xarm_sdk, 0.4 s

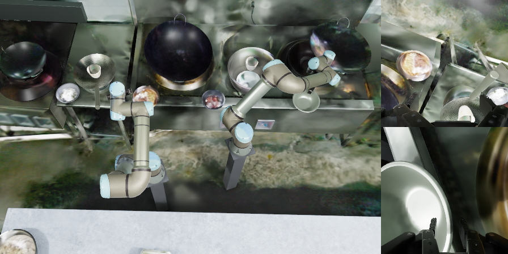R 234 -943 52, -22 26 -94, 69 -64 -34, 36. L 367 367 420, 47 0 -88, -2 100 -1, 88. Camera -858 336 2160, 45 -15 -88, -32 -95 0
right.set_servo_cartesian([233.5, -943.3, 52.5, -160.2, -2.5, 46.2])
right.set_gripper_position(345)
left.set_servo_cartesian([367.5, 367.0, 419.8, -179.6, 27.9, -178.7])
left.set_gripper_position(850)

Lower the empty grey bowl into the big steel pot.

right.set_servo_cartesian([231.5, -939.4, 45.9, -160.4, -2.3, 46.1])
right.set_gripper_position(347)
